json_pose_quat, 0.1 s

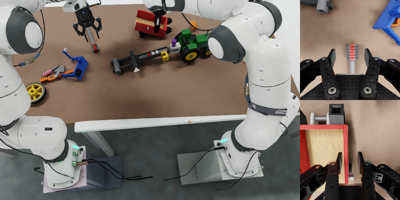R 616 -68 79, 0 9 -100, -99 14 1, 33. L 550 273 91, -36 -13 -93, -31 95 -1, 58. Camera -235 17 914, 44 -3 -90, -6 -100 0
{"right": {"position": [0.616, -0.068, 0.079], "rotation": [0.029, -0.657, 0.753, 0.035], "gripper": 0.033}, "left": {"position": [0.550, 0.273, 0.091], "rotation": [0.189, 0.153, -0.969, 0.035], "gripper": 0.058}}

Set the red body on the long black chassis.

{"right": {"position": [0.622, -0.064, 0.067], "rotation": [0.038, -0.658, 0.752, 0.033]}, "left": {"position": [0.550, 0.274, 0.091]}}
